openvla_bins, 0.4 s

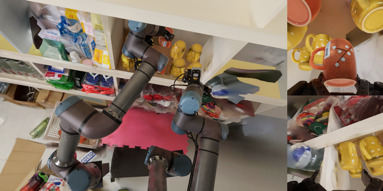R 287 -79 864, 38 -36 85, -83 -55 14, 87. L 142 -361 929, 56 -18 81, -59 -77 24, 64. Camera 920, 7 -35 -94

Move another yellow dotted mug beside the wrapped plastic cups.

128 128 128 128 128 128 255 127 135 146 128 128 128 69
